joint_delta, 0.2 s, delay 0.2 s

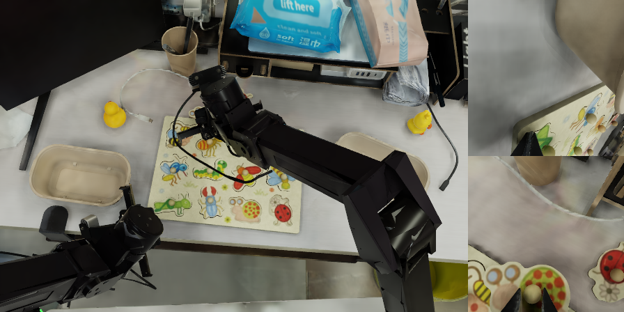R joints 41 122 85 -9 10 11, 441 43 54, 60 32 -73, 44 -90 -3, 11. L joints -46 75 19 3 -23 -137, 235 147 19, 63 -14 -76, 77 17 61, 0. Camera -3 -2 850, 40 -1 -91, 3 -100 2

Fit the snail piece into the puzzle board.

R552403351515588640489
